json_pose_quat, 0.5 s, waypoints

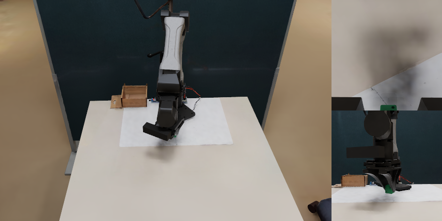R 118 151 34, -2 -2 -100, 43 -90 1, 20. Camera 649 816 787, -47 -64 -61, -80 59 0
{"arm": {"position": [0.118, 0.151, 0.034], "rotation": [0.009, 0.975, 0.220, -0.014], "gripper": 0.020}}

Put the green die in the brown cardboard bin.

{"arm": {"position": [0.162, 0.096, 0.057], "rotation": [0.003, 0.998, 0.066, -0.009], "gripper": 0.000}}
